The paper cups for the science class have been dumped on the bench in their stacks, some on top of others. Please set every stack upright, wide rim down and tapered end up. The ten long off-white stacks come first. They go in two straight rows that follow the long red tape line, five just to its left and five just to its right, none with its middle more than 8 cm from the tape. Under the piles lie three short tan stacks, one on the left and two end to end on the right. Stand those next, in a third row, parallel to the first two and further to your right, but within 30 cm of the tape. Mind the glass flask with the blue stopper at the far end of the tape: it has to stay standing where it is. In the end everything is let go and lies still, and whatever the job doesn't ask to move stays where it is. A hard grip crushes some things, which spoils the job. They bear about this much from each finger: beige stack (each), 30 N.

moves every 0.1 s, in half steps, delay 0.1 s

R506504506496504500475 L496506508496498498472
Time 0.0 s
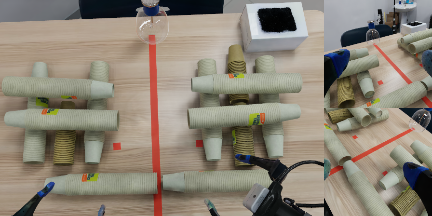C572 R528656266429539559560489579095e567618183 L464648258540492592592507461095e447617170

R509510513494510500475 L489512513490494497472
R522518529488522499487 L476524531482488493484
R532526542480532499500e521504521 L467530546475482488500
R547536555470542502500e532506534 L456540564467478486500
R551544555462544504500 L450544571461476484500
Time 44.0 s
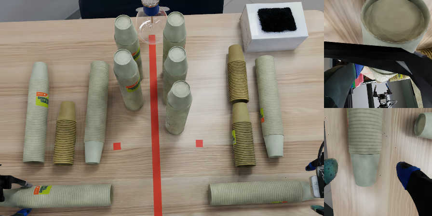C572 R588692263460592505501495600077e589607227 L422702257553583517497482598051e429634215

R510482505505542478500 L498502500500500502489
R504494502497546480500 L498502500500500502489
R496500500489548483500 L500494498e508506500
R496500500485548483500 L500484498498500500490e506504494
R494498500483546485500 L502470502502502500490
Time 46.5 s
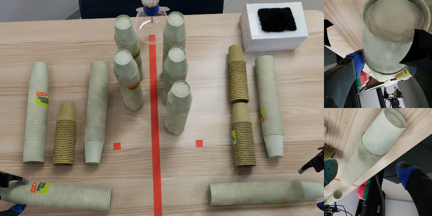C572 R585690261460592499541517410077e583620218 L423693260548585522509471595051e430634208

R486502495490556525500
R488502497493538520500
R492500498497524514500
R494498500500510508500
R494496502e490510499
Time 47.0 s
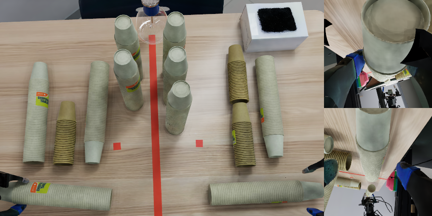C572 R584690260449585510505514401077e580624216 L423693260548585522509471595051e430634208

R494498500e492510500
R494496504
R496496506
R496496504
R498498502
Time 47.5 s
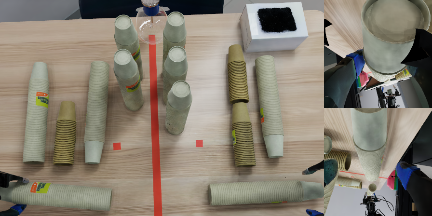C572 R583691260448585510503513401077e579625216 L423693260548585522509471595051e430634208

hold
hold
hold
R492512502 L506498506504504502490
R484524501 L511494513508508502490
R470544500 L524486527517520509490
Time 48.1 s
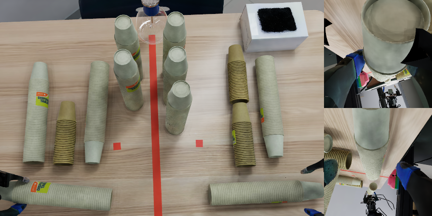C572 R582691260446584510503514401077e578626217 L423692260548585522511469594051e430634207

R464560500500502500500 L536482538525530514490
R468550500e461534518 L555468549535542516490
R480532499e469526516 L569458554539550516490
R489510509502502502462 L577448559541554516490
R498502506500500500462 L577444557539554518490
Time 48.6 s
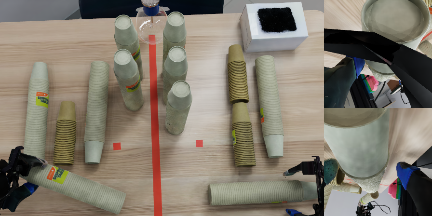C572 R576702260447584510502514401070e571632219 L435684271547583529545449573051e433636207

R500502500500500500476 L577436559543554521490
R500502498500500500489 L577432561547554523490e485494521
R500502498500500500489 L577432557549550523490e481490523
R500502498500500500489 L573430552549550525490
R500494498 L567432554552544527490
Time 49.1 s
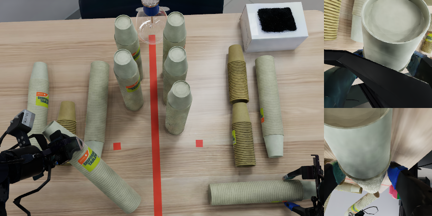C572 R576702261447584511502514401052e571632220 L456670283549579536578442522051e432636211

R500484498498502500490 L567432554557542525490
R500466504504496498490 L567434550557540525490
R500456504508492496490 L567438548556538527490
R497460510517484491490 L567442548561536526490
R499468514521480487490 L567444548563534526490
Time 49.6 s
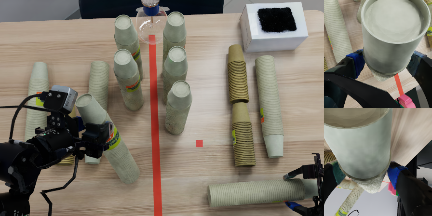C572 R575696261448585511506517402052e571632216 L472656294547570553588465468051e432636217

R495480512519484491490 L560464544557528523490
R496486508512490495490 L556478541551524519490
R496494502506496498490 L536508530533514512490
R498496502 L519532523520508507490
L505536512510502503490
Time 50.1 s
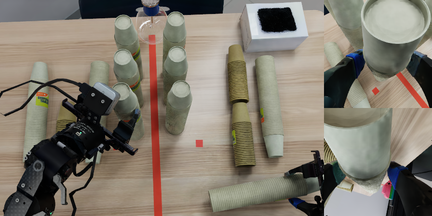C572 R574693263452587515516526405052e571631212 L485652302550554568581498442051e434637221

L500532504
L502518500
L502506502
L502498504
L502498504
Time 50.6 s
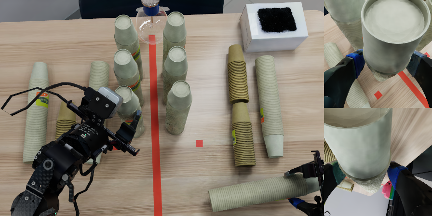C572 R574693263452586516516526405052e571631211 L485657303549553569581500442051e435638220

L500498504
L500498504
hold
hold
hold
hold
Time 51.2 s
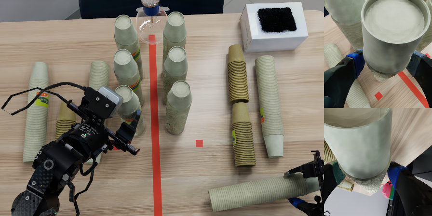C572 R574693263452586516516526405052e571631211 L485657303549552569581501442051e435638220

R494496506504494498490 L500500500500500500527
R487494509508488496490 L500500500500500500527
R471486518518474493490 L500500500498500500519
R459480524527464490490
R438468528533452488490 L491492487
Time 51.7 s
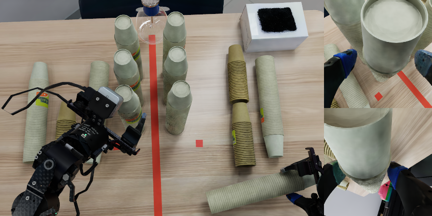C572 R571690266453586519529535411052e570632210 L485657303550552570581500442077e434637219

R428460528535444486490 L481484475
R418452529539440486490 L459474447498498502491
R418452527539440484490 L440476426492494506491
R416450523541440484490 L432528438475474509494
R417446521543442486490 L430580456459458510500
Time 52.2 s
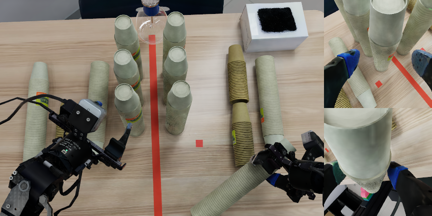C572 R553679273453585524569552450052e569632207 L477651295546554571584500446069e430635212

R417446521545444485490 L442614473451448507500
R417446521547446485490e518488503 L449622487455444507500
R419444519551448485490e518488503 L463618490463452512500
R425446516553450483490 L468600494471458516500
R425450514553454483490 L478578497479472521500
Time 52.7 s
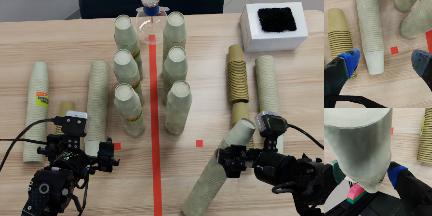C572 R533666279451579536586549510052e571631207 L462678289509580560599498488069e435637209

R425452514555456485490 L484562499485482523500
R427456514557458485490 L492538502491490517500
R429458514559460485490 L496522502493496512500
R433472514557466487490 L498508504498498506500
R437486514553470489490 L498502502e514506497
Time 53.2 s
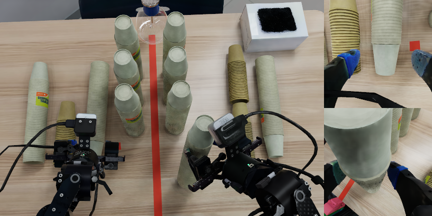C572 R516656283446564554579518558052e570631207 L458690289490585551599513499069e441641213

R457516512534480494490 Le514506495
R475538511520490497490
R494544508508498498490 L500506494
R494536498 L498504496
R498518498 L498504496
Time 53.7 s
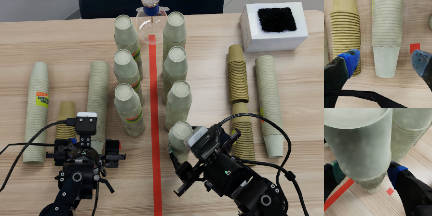C572 R509660286442553561572500569052e568633207 L458689290489585552599513500069e442641213

R498508498 L498502498
R498504498
R498504498
R498504498
R498504498
R500504498
